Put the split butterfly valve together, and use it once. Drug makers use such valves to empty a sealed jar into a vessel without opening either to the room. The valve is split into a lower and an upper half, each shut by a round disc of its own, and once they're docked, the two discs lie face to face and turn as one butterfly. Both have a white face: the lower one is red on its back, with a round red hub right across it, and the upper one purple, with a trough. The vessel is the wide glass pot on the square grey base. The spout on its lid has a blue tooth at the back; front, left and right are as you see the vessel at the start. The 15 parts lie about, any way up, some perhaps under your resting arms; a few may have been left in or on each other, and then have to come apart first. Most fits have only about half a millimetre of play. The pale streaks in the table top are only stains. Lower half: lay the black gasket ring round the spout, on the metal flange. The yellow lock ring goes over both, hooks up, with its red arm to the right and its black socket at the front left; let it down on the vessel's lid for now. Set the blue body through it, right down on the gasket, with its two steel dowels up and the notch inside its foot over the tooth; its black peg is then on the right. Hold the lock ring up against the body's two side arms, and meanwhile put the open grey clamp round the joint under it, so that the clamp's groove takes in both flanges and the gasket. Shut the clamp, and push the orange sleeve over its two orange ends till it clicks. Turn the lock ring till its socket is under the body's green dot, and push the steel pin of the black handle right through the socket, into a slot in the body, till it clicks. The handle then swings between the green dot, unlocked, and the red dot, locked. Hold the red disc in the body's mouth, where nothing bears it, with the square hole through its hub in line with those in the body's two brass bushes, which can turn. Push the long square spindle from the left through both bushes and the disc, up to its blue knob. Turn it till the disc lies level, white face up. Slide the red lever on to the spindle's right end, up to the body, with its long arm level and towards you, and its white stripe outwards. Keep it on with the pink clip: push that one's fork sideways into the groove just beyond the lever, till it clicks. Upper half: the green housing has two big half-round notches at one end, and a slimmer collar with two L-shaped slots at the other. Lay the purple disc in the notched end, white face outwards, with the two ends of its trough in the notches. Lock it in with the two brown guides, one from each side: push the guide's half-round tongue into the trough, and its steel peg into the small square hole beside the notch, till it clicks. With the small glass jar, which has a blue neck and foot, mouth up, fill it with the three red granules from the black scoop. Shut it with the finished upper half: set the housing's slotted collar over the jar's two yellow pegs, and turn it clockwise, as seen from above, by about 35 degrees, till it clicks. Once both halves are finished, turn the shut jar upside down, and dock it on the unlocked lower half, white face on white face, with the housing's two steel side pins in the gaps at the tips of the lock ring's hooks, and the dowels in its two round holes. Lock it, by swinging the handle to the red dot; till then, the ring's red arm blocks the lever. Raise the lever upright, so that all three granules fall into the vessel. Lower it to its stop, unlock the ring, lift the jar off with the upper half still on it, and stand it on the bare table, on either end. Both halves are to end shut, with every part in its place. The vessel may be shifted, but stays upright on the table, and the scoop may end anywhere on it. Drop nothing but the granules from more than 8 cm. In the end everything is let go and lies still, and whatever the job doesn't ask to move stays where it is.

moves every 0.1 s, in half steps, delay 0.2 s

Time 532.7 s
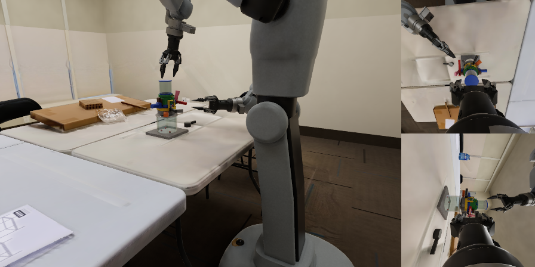C517 R489556564402493481508400494031e616496616 L462525556479597515443500418080e463425459

L493530505
L493526505
L495524505e502504513
L495514503e502502511
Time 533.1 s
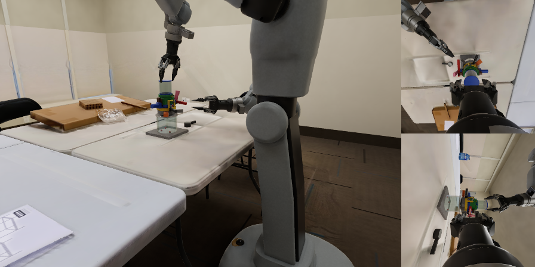C517 R489556564402493481508400494031e616496616 L461530557479597515443500418080e463427460

L496512501
L495514503
L497518504
L497518504
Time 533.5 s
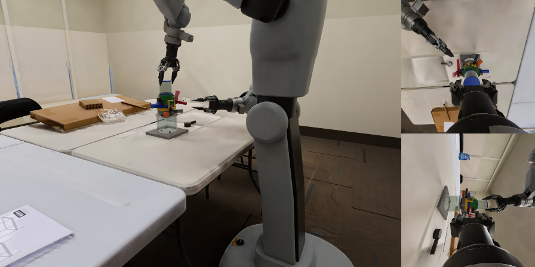C517 R489556564402493481508400494031e616496616 L460533557479597515443500418080e463428461

L495516503
L496514501
L498512502
L500512502
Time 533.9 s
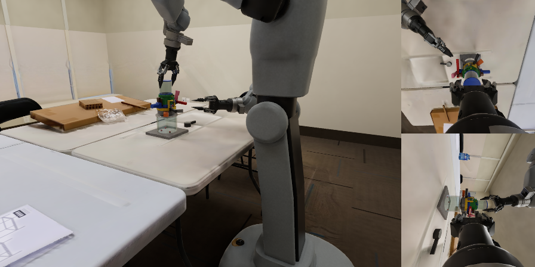C517 R489556564402493481508400494031e616496616 L459536558479597515443500418080e462430462

L498512502
L498510502
L498510502
L500510502
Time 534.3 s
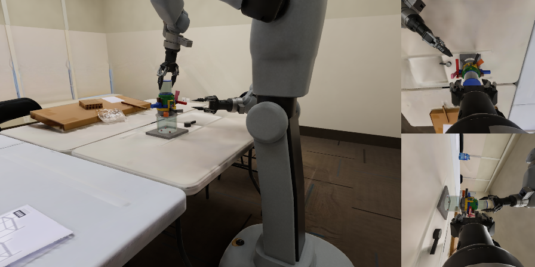C517 R489556564402493481508400494031e616496616 L459538558479597515443500418080e462431463

L498510502
L497510504e495518503
L498512502e493520503
L500510502
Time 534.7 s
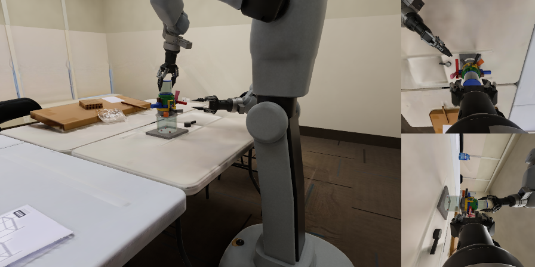C517 R489556564402493481508400494031e616496616 L459539558479597515443500418080e462432463

L497508504
L499506504
L502504502500500500460
L502502502500500500460
